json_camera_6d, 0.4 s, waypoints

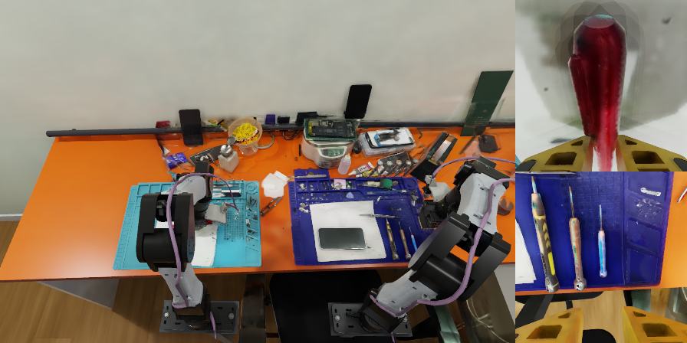R 482 148 854, 1 54 84, 100 1 -2, 23. L -209 164 987, -31 55 78, 9 83 -55, 13. Camera 937, -2 -54 -84
{"right": {"position": [0.482, 0.148, 0.854], "rotation": [0.014, -0.839, 0.544, 1.000, 0.005, -0.018], "gripper": 0.023}, "left": {"position": [-0.209, 0.164, 0.987], "rotation": [0.948, 0.095, 0.305, 0.093, 0.832, -0.547], "gripper": 0.013}}

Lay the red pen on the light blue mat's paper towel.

{"right": {"position": [0.482, 0.148, 0.854], "rotation": [0.014, -0.839, 0.544, 1.000, 0.005, -0.018], "gripper": 0.023}, "left": {"position": [-0.209, 0.164, 0.987], "rotation": [0.948, 0.096, 0.304, 0.090, 0.834, -0.544], "gripper": 0.032}}
